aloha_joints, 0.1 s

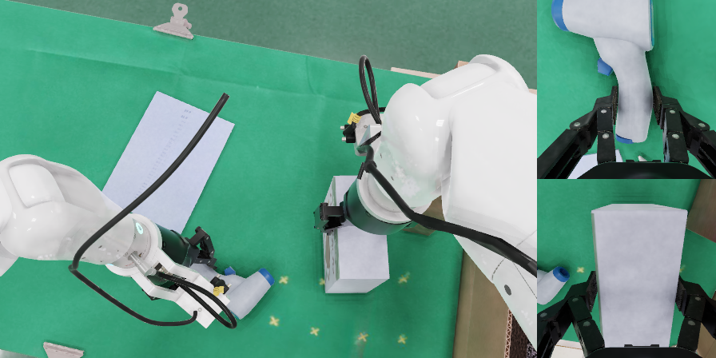R joints 116 -79 -113 50 -77 -71 114, 471 -150 147, 5 1 -100, 22 -98 0, 73. L joints -77 72 69 -69 118 71 -13, 380 61 21, 4 -23 -97, -85 50 -16, 36. Camera 283 -66 895, 29 6 -95, 21 -98 0
[-1.350, 1.261, 1.203, -1.200, 2.056, 1.243, -0.235, 0.37, 2.021, -1.386, -1.968, 0.868, -1.351, -1.233, 1.994, 0.73]

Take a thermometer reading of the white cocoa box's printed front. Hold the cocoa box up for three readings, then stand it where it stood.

[-1.351, 1.263, 1.203, -1.198, 2.057, 1.243, -0.243, 0.00, 2.016, -1.388, -1.968, 0.859, -1.349, -1.241, 1.989, 0.32]
